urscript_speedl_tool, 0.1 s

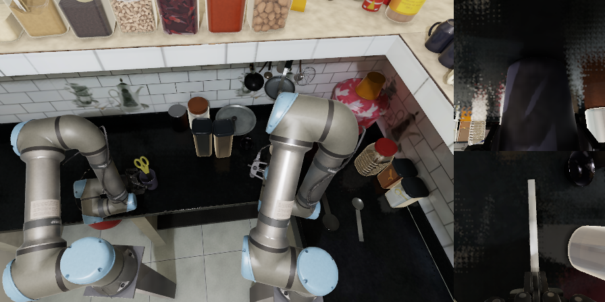R 237 1056 570, 11 86 51, 30 -51 80, 8. L -365 1128 560, 78 48 40, -46 0 89, 73. Camera 1199, 2 84 55, 100 -3 0

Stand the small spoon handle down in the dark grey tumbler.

speedl(in_tool([0.248, -0.052, -0.063, -0.01, 0.27, -1.20]), a=5) # right
rq_move(254) # right
speedl(in_tool([0.000, 0.000, 0.000, 0.00, 0.00, 0.00]), a=5) # left
rq_move(157) # left
